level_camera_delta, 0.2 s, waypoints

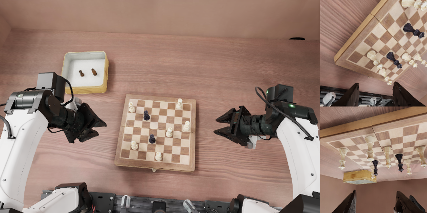R 184 651 238, -66 72 23, -37 -4 -93, 36. L -189 638 225, 47 88 10, 67 -43 61, 36. Camera 809, 0 90 43, 100 0 0

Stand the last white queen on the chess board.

R504488505504501499500 L500500500500500500499
